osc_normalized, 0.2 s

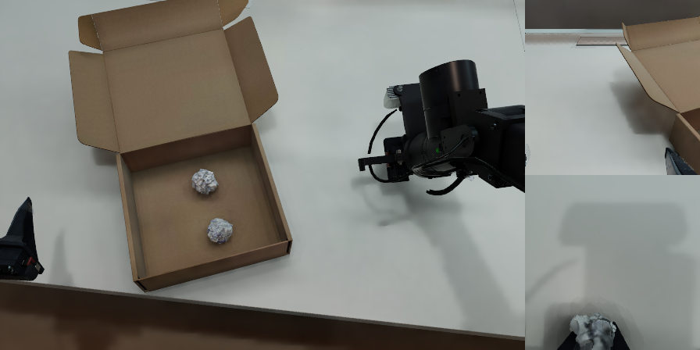R 419 -202 17, 40 9 -91, 22 -97 0, 18. L 241 306 139, 98 5 -20, 5 -100 -1, 88. Camera 77 -25 600, 46 5 -89, 10 -99 0

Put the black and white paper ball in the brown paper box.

[-0.013, 0.027, 0.028, 0.000, 0.001, -0.001, 1.00, 0.000, 0.000, 0.000, 0.000, 0.000, 0.000, -1.00]
